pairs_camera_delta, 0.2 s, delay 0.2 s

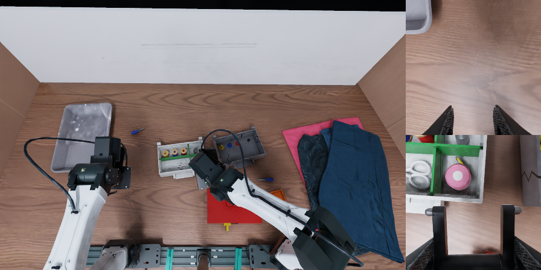R 18 140 801, -15 0 99, 97 -18 15, 55. L -285 142 712, -24 21 95, 97 6 23, 30. Camera 876, 1 -45 -89

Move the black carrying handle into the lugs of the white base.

R: position x=-63 y=+12 z=-3 rotation rx=+0.0 ry=+0.4 rz=+4.5 grip=-12 | L: position x=+0 y=+0 z=+0 rotation rx=+0.0 ry=+0.0 rz=+0.0 grip=-1
